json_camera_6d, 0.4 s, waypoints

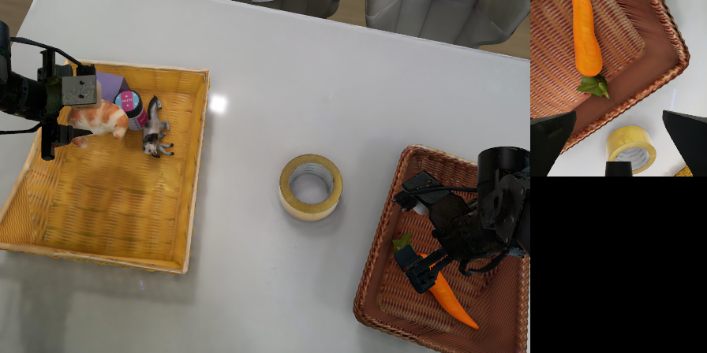R 234 110 752, -22 30 93, -82 46 -34, 83. L -290 -98 849, 47 13 87, -6 -98 18, 51. Camera 895, 0 -35 -94
{"right": {"position": [0.234, 0.110, 0.752], "rotation": [0.525, 0.839, -0.143, -0.821, 0.455, -0.344], "gripper": 0.083}, "left": {"position": [-0.290, -0.098, 0.849], "rotation": [-0.878, 0.140, 0.457, -0.063, -0.982, 0.180], "gripper": 0.051}}

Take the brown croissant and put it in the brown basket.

{"right": {"position": [0.173, 0.066, 0.753], "rotation": [0.356, 0.927, 0.119, -0.694, 0.347, -0.631], "gripper": 0.083}, "left": {"position": [-0.183, -0.064, 0.822], "rotation": [-0.593, 0.528, 0.608, -0.257, -0.840, 0.478], "gripper": 0.032}}
